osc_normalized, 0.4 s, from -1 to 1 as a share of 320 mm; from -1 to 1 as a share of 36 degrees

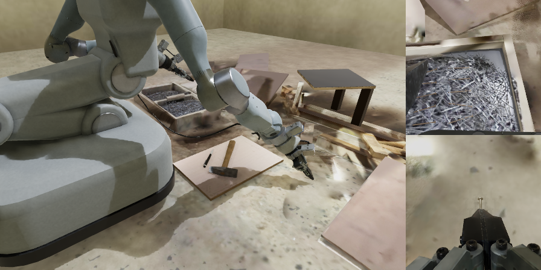R 477 -515 26, 38 -55 -75, -84 -55 -2, 1. L 414 237 261, 79 -9 -61, -14 -99 -2, 101. Camera -360 -881 685, 53 69 -50, 79 -61 0

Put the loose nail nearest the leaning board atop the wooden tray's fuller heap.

[-0.017, 0.139, 0.202, 0.002, -0.002, 0.001, 1.00, -0.007, 0.067, 0.216, -0.001, 0.000, 0.000, -1.00]
